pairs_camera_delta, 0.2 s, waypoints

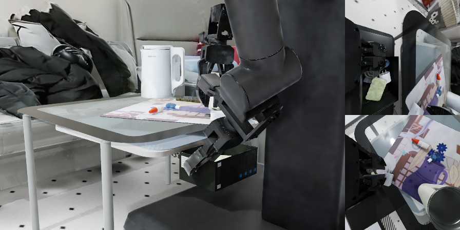R 110 -35 979, -10 97 20, 98 6 21, 16. L 53 126 823, -46 64 61, 72 -13 68, 2. Camera 198, 0 -98 -18

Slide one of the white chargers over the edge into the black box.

R: position x=+25 y=-8 z=+36 rotation rx=-0.7 ry=+12.0 rz=+2.4 grip=-4 | L: position x=+0 y=+0 z=+0 grip=-2
